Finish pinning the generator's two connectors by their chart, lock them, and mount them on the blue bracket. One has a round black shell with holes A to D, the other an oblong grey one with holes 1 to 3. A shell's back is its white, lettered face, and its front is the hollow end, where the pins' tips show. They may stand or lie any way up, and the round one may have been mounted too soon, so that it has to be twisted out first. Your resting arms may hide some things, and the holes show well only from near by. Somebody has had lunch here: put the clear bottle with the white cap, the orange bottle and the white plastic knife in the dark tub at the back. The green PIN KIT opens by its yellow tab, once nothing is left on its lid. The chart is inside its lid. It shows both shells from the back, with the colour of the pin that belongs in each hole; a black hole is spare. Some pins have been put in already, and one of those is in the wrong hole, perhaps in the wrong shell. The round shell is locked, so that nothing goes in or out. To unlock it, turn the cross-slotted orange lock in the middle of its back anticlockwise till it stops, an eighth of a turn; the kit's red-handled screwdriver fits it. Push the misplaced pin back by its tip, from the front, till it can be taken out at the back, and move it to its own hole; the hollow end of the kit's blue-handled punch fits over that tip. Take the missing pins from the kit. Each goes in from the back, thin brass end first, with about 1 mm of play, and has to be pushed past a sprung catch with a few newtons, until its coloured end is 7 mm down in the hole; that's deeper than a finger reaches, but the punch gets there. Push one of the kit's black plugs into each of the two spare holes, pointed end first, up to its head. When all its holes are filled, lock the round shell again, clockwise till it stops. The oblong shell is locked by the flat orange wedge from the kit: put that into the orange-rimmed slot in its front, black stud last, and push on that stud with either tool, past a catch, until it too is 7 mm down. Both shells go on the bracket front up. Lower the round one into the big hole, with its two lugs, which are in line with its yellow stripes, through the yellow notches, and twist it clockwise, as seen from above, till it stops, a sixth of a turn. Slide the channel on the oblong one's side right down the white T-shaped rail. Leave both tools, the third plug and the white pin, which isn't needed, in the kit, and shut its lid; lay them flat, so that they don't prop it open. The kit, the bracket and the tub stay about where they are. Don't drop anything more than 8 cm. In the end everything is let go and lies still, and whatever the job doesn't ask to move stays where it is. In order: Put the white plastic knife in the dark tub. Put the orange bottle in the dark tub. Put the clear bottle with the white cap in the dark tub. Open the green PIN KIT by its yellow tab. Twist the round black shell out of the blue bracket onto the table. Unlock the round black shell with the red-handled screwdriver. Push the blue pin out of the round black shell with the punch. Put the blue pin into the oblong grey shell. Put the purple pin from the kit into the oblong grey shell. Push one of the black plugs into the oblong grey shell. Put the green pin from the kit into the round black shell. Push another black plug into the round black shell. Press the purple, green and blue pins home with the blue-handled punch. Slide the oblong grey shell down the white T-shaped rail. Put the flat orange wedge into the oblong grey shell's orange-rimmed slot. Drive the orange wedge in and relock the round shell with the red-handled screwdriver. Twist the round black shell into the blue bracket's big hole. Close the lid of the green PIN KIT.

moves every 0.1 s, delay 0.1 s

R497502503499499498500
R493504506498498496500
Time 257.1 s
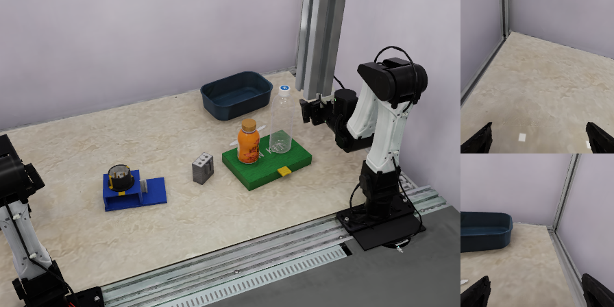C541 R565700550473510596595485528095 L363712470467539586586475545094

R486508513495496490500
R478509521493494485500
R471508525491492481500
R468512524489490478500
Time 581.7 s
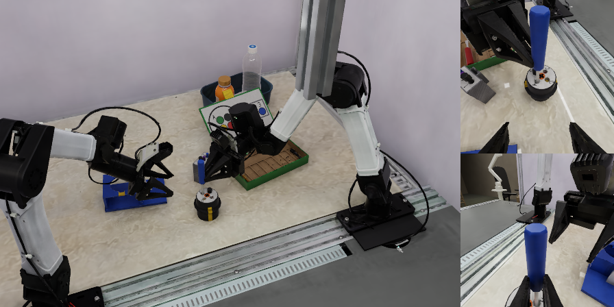C541 R485702459434509426425498566015 L466706458584554508510499401060

R500462499506497514490
R500462499506497514490
R500462499506497514490
R500462499506497514490
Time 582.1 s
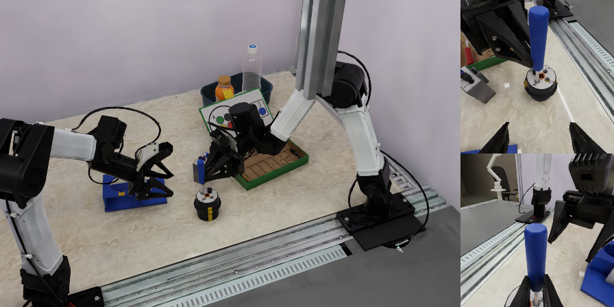C541 R485701459433509426426498567015 L466706458584554508510499401060

R500464499506497514490
R500472499505497512490
R499482499503497508490
R499492499501498504490
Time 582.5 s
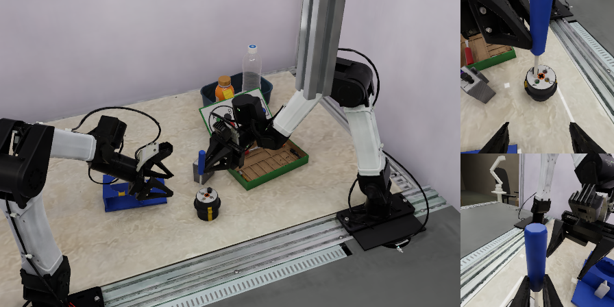C541 R485693459433506426426487566015 L466706458584554508510499401060

hold
hold
R500503500
R500504501
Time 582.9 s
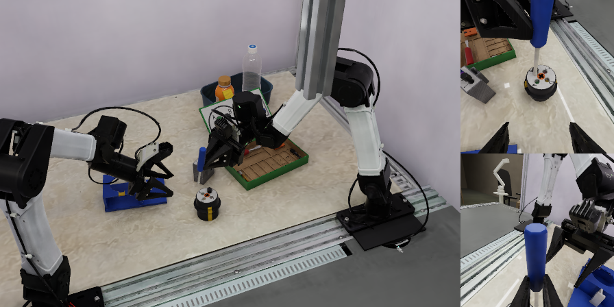C541 R485691459435504425425483564015 L466706458584554508510499401060

R500504500
R500504500
R500504501
R500504500
R500504500
R500504500
R498501508499503498490 L500500509500498500500
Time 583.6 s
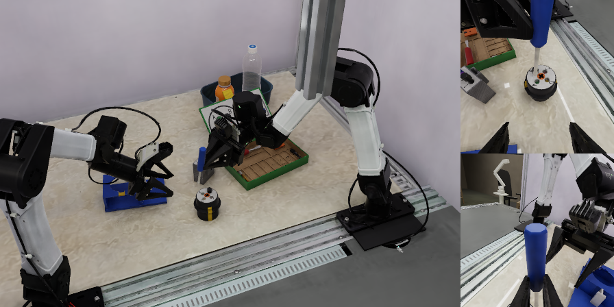C541 R485691459435504424425484564015 L466706458584554508510499401060

R496499516499505497490 L500499517500497500500
R494494530498510495490 L500498532500494500500
R492489541497514494490 L502497545500492500500
R491485550497517494490 L501498552500491500500
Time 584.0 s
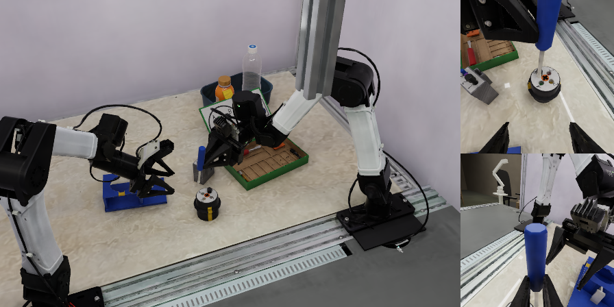C541 R484691461433505426426486566015 L467705461584554509511499401060

R493481552496518494490 L498499555501489501500
R495477552496518494490 L496501555501489501500
R497475551496518494490 L496502554500489501500
R498479538498514496490 L496502541500491501500
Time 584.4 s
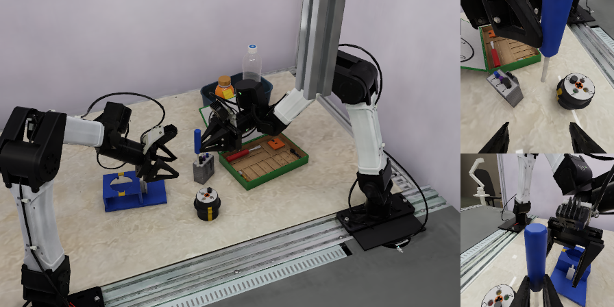C541 R482689475423507437436494577015 L468705475583553515519499402060

R500484534498513496490 L496502534500492501500
R502490531498512496490 L495502528500493501500
R502491527498510497490 L496501525501494501500
R501495522500508499490 L495502520501495501500
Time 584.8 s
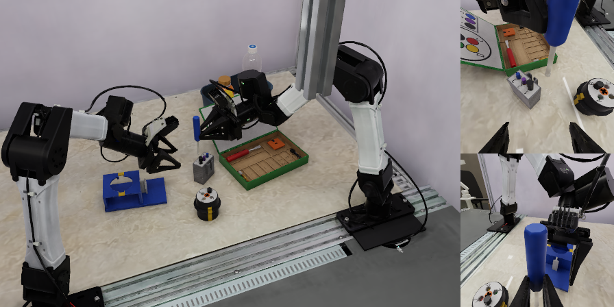C541 R481687483417509444444499583015 L468705483582554519524498403060

R500499515501506501490 L496503513501496501500
R500503510501504501490 L496502511501496501500
R500507509501504501490 L496502510501497501500
R500511509501504501490 L496502510501497501500
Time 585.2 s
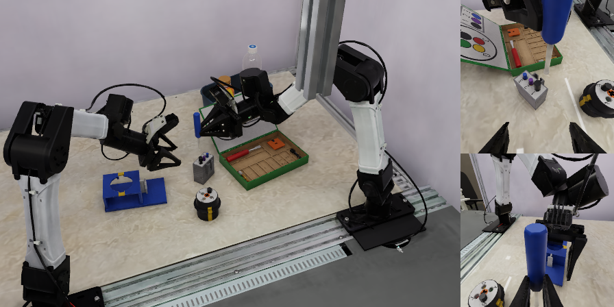C541 R481686486416509447447500585015 L467705485582554521526498403060

R501515508501504500490 L497502508
R501518508500503499490 L498501507
R502519507500503499490 L499499504
R502517507500503499490 L500499502
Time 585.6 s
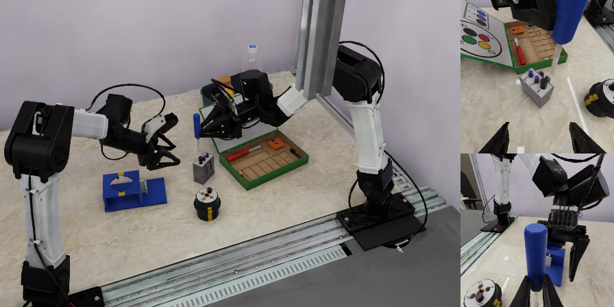C541 R481688486415508447447498585015 L466706487581554523528499404060

R502516507500503499490
R502514507500503499490
R502512507500503499490
R503510507500503499490
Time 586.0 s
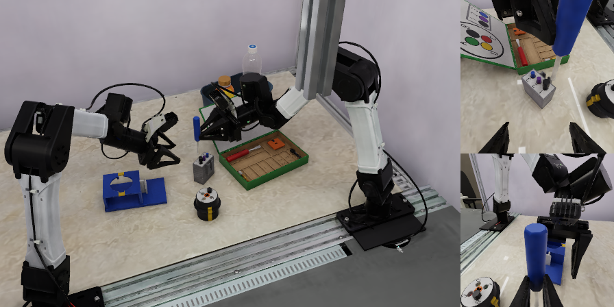C541 R481690486415508447447498585015 L466706488581554523528500404060

R503510506500503499490
R503510506500503498490
R503509506500503498490
R501506505
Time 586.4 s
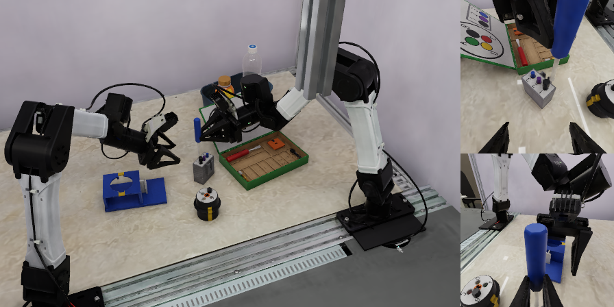C541 R481691487415508448448498585015 L466706488581554523528500404060

R501503503
R500503501
hold
hold
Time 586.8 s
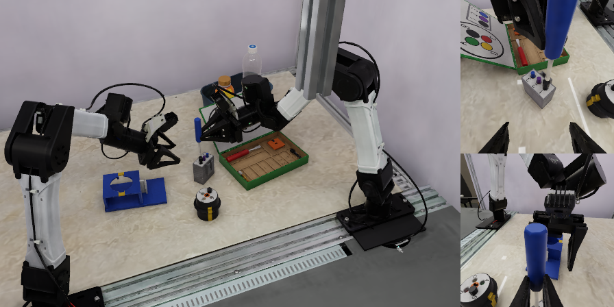C541 R481692488414509450450498586015 L466706488581554523528500404060

hold
hold
hold
hold
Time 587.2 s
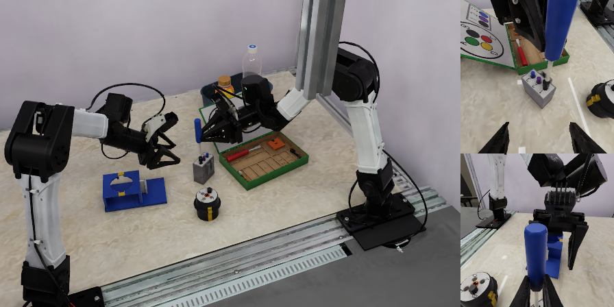C541 R481693488414510450450499586015 L466706488581554523528500404060

hold
hold
hold
hold
R500499501
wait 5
R500501500
R500503500
R500507500
R500509500
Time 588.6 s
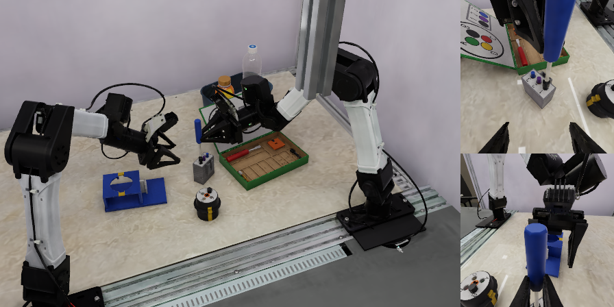C541 R481694488414510450450500587015 L466706488581554523528500404060

R501510499
R502509498
R503511498
R503513498
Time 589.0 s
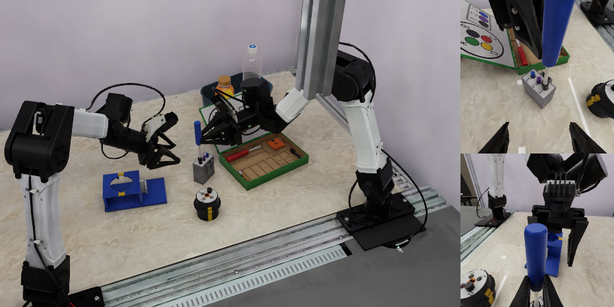C541 R481695489414509450450498586015 L466706488581554523528500404060

R503515498
R503515498
R503515498498501497490
R503515499497501497490
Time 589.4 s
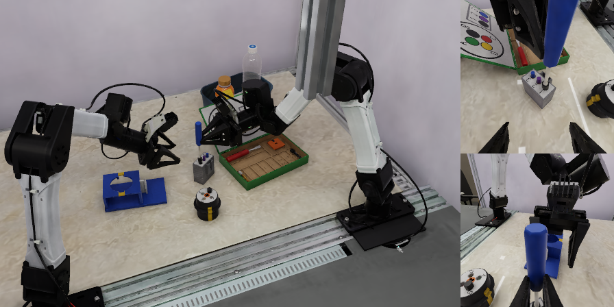C541 R481695488414508449449496586015 L466706488581554523528500404060

R502511500498501497490
R501508500
R501508500498501498490
R501507500498501498490
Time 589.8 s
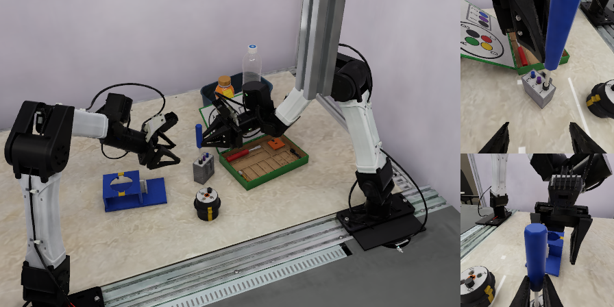C541 R482697488414508449448496586015 L466706488581554523528500404060

R501505500498501498490
R500504501498501497490
R500503501497501497490
R500503501497501497490
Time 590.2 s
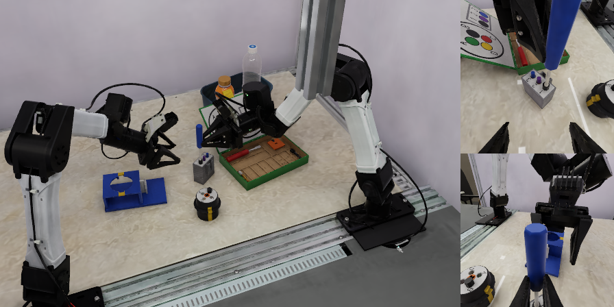C541 R482697488414508449449495586015 L466706488581554523528500404060

R500503501497501497490
R500503500497501497490
R500503501498501497490
R500503501498501497490
R500503500498500497490
R500503500498500497490
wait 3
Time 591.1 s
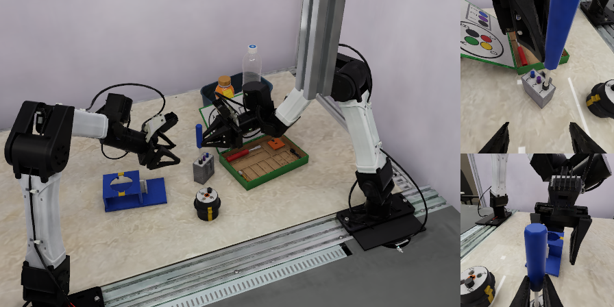C541 R482697488414508449449496586015 L466706488581554523528500404060

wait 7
R499496500501500501490
R499490500502500503490
R499485500504499505490
R498480500505499507490
R498481500505499507490
R498481500505499506490
R498481500505499506490
R499481500505499506490
R498482500505499507490
R498481500505499507490
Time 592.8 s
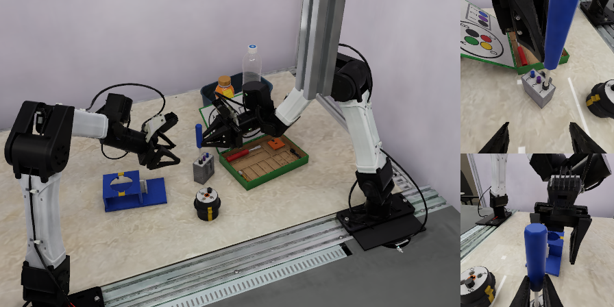C541 R482697488414508449449497586015 L466706488581554523528500404060

R498482500505499507490
R498482500505499507490
R498482500505499506490
R498483500505499506490
R499484500504499506490
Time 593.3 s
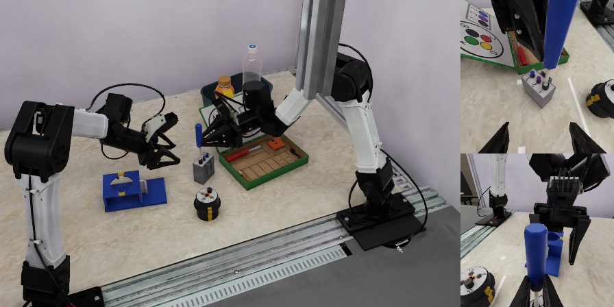C541 R481696488414508449449496586015 L466706488581554523528500404060

R499490500503499505490
R500497499502499502490
hold
R501503499
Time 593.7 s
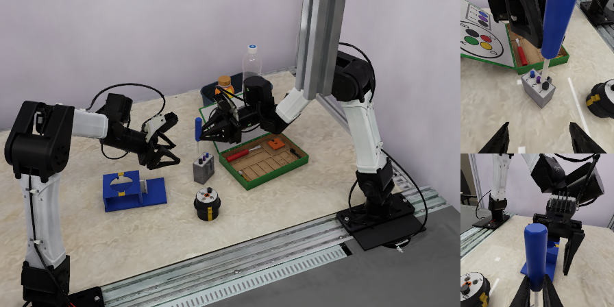C541 R481692489414505450449490586015 L466706488581554523528500404060

R501503499
R501503499
R501503499
R500503499
R500502499
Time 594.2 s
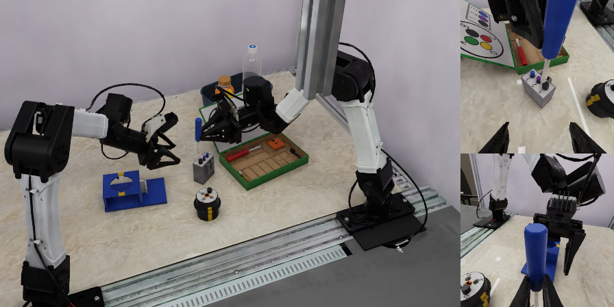C541 R481692489414505449449490585015 L466706488581554523528499404060

hold
hold
hold
R503500503498500499490
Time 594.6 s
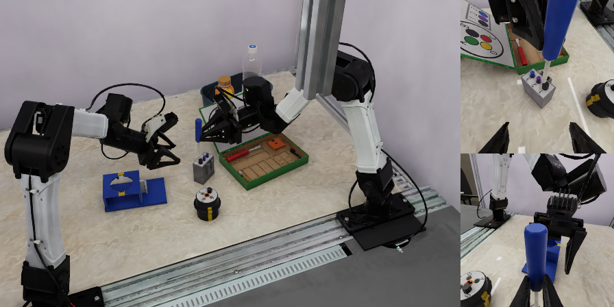C541 R481692488414506449449491585015 L466706488581554523528499404060

R506500506497501498490
R507500508497501497490
R507503508496502496490
R506504506496501495490
R505505504496501496490
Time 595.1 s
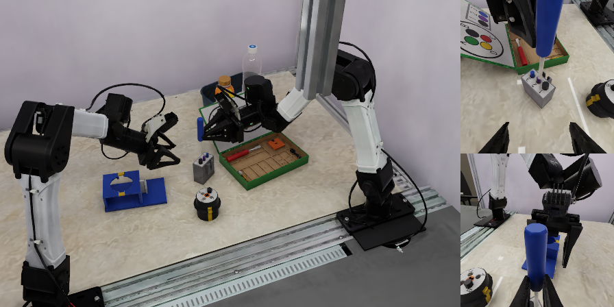C541 R483693491414507450449494586015 L466706488581554523528499404060

R504504503496500496490
R503503503497500498490
R502504502
R501503501
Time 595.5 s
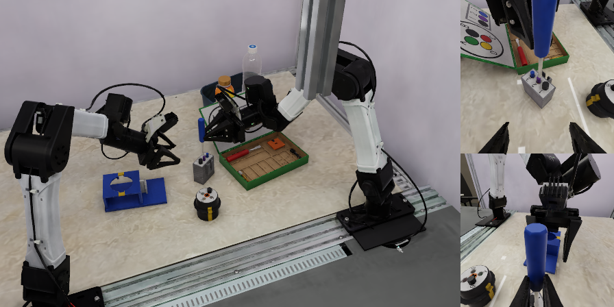C541 R483694491414508450449498586015 L466706488581554523528499404060

R501503501
R501503501
R501503501
R501503501
R501503501
R501503501
R501503501
R500503501
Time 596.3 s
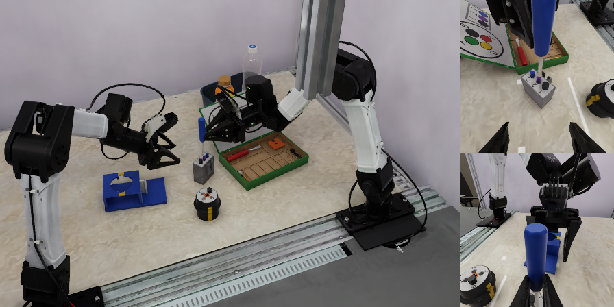C541 R484694491414508450449498586015 L466706488581554523528499404060

R500504500
R500504500
R500505500
R500505500
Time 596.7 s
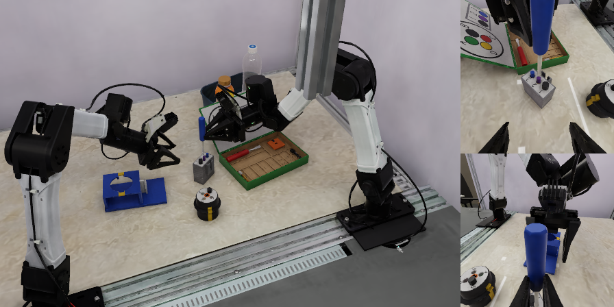C541 R484694492414507450449498586015 L466706488581554523528499404060

R500505500
R500503500
hold
hold
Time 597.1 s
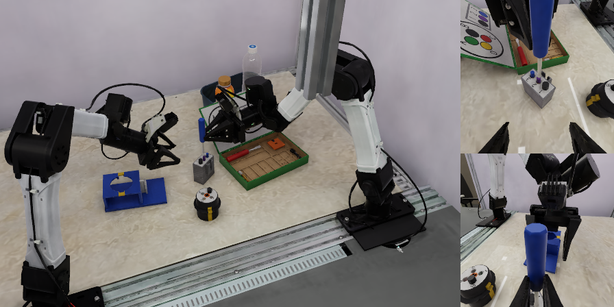C541 R484695492414508450449499586015 L466706488581554523528499404060

hold
hold
R501500501
hold
R501500501
R501500501
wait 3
R501503500
R500504500
R500508500
R501513500
R501515499
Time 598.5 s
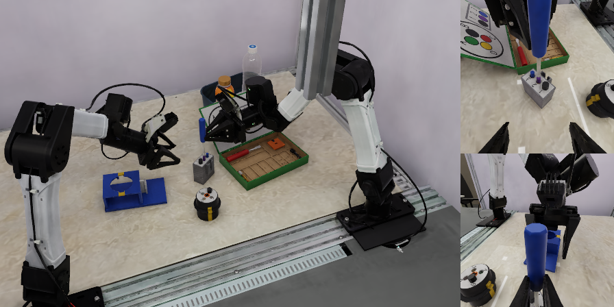C541 R484696492414508450449500586015 L466706488581554523528499404060

R502514499
R502512499
R502514499
R502516499
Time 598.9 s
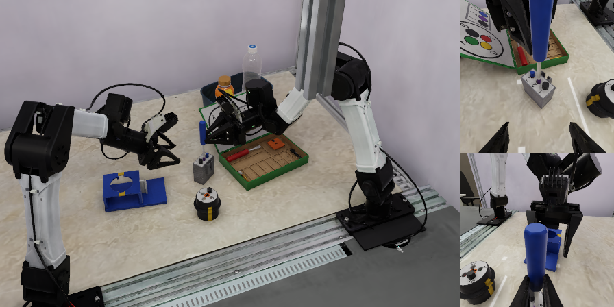C541 R484697492415507448448498585015 L466706488581554523528499404060

R502516500499502497490
R502516500498503496490
R501516500498503496490
R501516500498503496490
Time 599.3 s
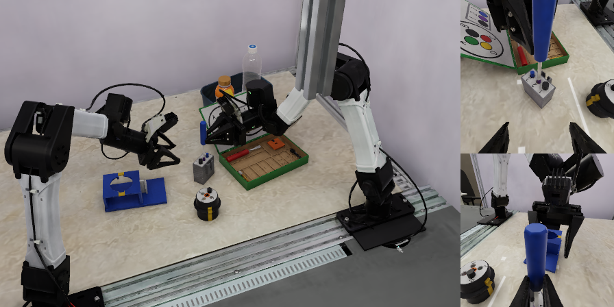C541 R484697492415506448448496585015 L466706488581554523528499404060

R501516500498503496490
R501516501498503496490
R501516500497502495490
R500516501497502496490
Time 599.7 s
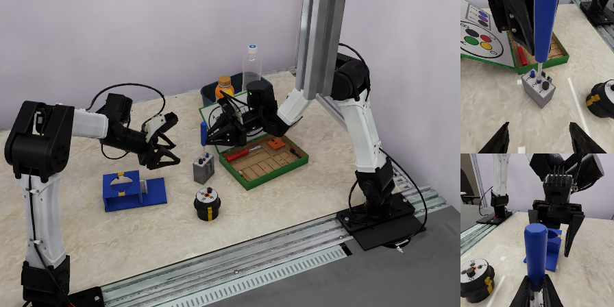C541 R484699491415507448448496585015 L466706488581554523528499404060

R499508501
R498503501
R499503500
R499502500
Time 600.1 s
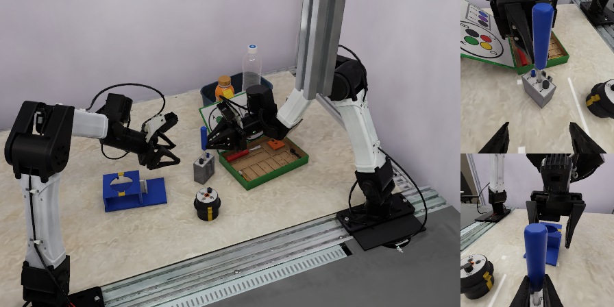C541 R484702492414508449449498586015 L466706488581554523528499404060

R499502500
R499502500
R499502500
R499502500
R499502500
R499502500
R499502501
R500502501
R500502501
R500502500
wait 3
